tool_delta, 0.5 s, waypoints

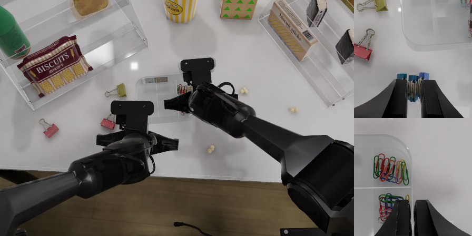R 50 807 354, -3 91 42, 100 -1 8, 2. L -78 766 253, 0 87 49, 100 3 -6, 11. Camera 850, 0 93 36, 100 0 0

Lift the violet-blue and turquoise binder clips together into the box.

R500500500500500500498 L545503482473502545496
